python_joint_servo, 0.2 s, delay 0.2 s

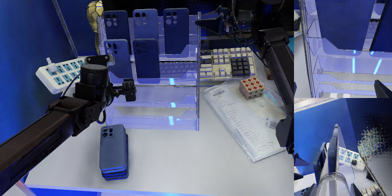R joints 10 167 179 3 -76 31, 578 -32 301, 6 100 5, 95 -5 -30, 41. L joints -17 80 58 -11 -14 -12, 415 222 205, 84 1 -54, 3 -100 4, 87. Camera -121 2 766, 65 15 -74, 9 -99 -12
right.servo_j([0.182, 2.917, 3.126, 0.055, -1.331, 0.536])
right.gripper.move(0.041)
left.servo_j([-0.296, 1.395, 1.016, -0.201, -0.248, -0.210])
left.gripper.move(0.087)

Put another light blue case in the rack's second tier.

right.gripper.move(0.026)
left.servo_j([-0.310, 1.361, 1.031, -0.492, -0.229, -0.301])
left.gripper.move(0.088)
